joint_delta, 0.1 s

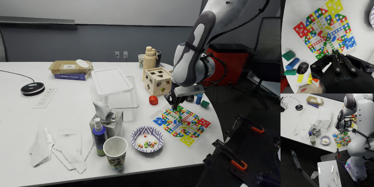R joints -7 42 -2 -130 1 173 20, 489 -83 69, 0 -2 -100, 51 86 -1, 11. Camera 167 515 590, 58 -59 -56, -70 -72 4

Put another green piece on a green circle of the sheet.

R406538521556480479420489
